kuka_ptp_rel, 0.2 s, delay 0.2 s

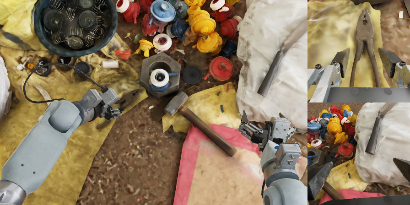R joints -91 66 21 116 22 -26 8, 419 -197 254, 80 15 -57, 17 -99 -3, 101. L joints 69 -62 -15 -71 -1 16 29, 407 236 20, 46 -36 -81, -62 -79 0, 51. Camera 115 43 1222, 26 6 -96, 23 -97 0

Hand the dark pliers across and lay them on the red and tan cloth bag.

L: PTP_REL {A1 -0.26, A2 -0.14, A3 0.11, A4 0.55, A5 0.07, A6 -0.29, A7 -0.01}
L: GRIP(49.5)
